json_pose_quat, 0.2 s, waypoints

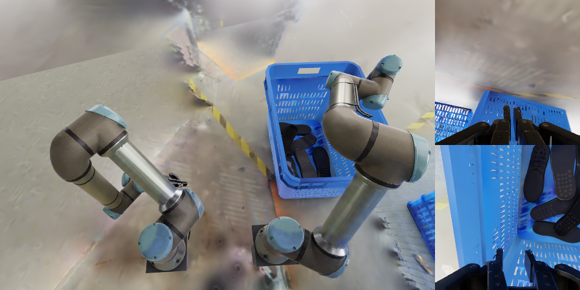R 605 -723 570, 28 -22 -93, 2 97 -23, 30. L 358 176 227, 11 -83 -55, 96 23 -16, 7. Camera -154 12 1458, 52 -2 -85, -5 -100 -1
{"right": {"position": [0.605, -0.723, 0.570], "rotation": [0.144, -0.006, 0.983, -0.114], "gripper": 0.030}, "left": {"position": [0.358, 0.176, 0.227], "rotation": [0.326, 0.513, 0.715, -0.346], "gripper": 0.007}}

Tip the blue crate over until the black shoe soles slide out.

{"right": {"position": [0.603, -0.753, 0.555], "rotation": [0.145, -0.007, 0.981, -0.125], "gripper": 0.036}, "left": {"position": [0.358, 0.175, 0.227], "rotation": [0.328, 0.514, 0.713, -0.346]}}
